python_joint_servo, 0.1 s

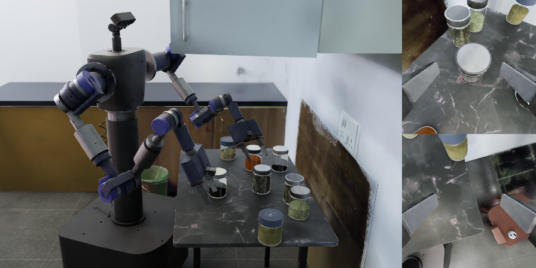R joints 130 -70 -65 -99 10 120 -14, 585 -476 183, 42 4 -91, 9 -100 0, 90. L joints 40 94 -48 -76 -12 74 -27, 648 -9 157, 58 -40 -71, -57 -82 0, 90. Camera 989 -1673 873, -33 88 -34, 94 35 0
right.servo_j([2.271, -1.219, -1.126, -1.736, 0.178, 2.102, -0.253])
right.gripper.move(0.090)
left.servo_j([0.692, 1.647, -0.835, -1.326, -0.217, 1.286, -0.476])
left.gripper.move(0.090)

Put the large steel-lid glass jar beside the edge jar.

right.gripper.move(0.089)
left.servo_j([0.692, 1.654, -0.831, -1.318, -0.210, 1.276, -0.484])
